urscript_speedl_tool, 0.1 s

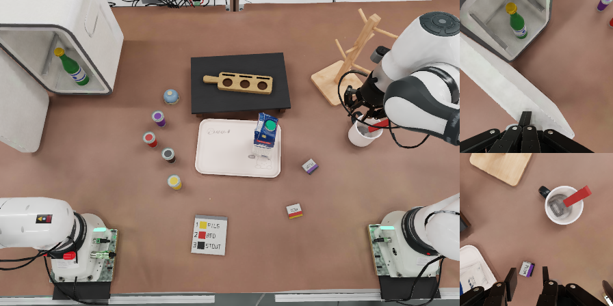R 358 774 408, 0 100 0, 87 0 -49, 36. L -756 641 450, 15 97 18, 67 3 -74, 1. Camera 1037, -1 94 35, 100 2 0

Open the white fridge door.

speedl(in_tool([0.000, 0.000, 0.000, 0.00, 0.00, 0.00]), a=5) # right
rq_move(151) # right
speedl(in_tool([-0.033, -0.037, -0.006, -0.03, -0.02, 0.17]), a=5) # left
rq_move(254) # left
